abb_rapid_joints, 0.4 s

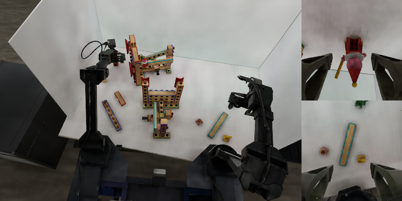R joints -21 -32 43 1 68 -1, 213 -358 246, 16 -6 -99, -35 -94 0, 66. L joints 2 49 -21 7 33 -15, 633 326 57, 48 9 -87, -19 98 0, 64. Camera -197 31 996, 50 3 -87, 7 -100 1
T_ROB_R: MoveAbsJ [-20.7,-32.1,43.0,1.3,68.4,-0.9], vmax, fine, tool0;
T_ROB_R: g_MoveTo 66.1;
T_ROB_L: MoveAbsJ [1.6,48.8,-20.9,6.6,33.2,-14.8], vmax, fine, tool0;
T_ROB_L: g_MoveTo 63.9;

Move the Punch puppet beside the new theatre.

T_ROB_R: MoveAbsJ [-20.0,-31.9,41.2,1.4,67.7,-1.2], vmax, fine, tool0;
T_ROB_R: g_MoveTo 67.2;
T_ROB_L: MoveAbsJ [1.7,49.8,-23.6,7.1,32.5,-15.5], vmax, fine, tool0;
T_ROB_L: g_MoveTo 64.2;
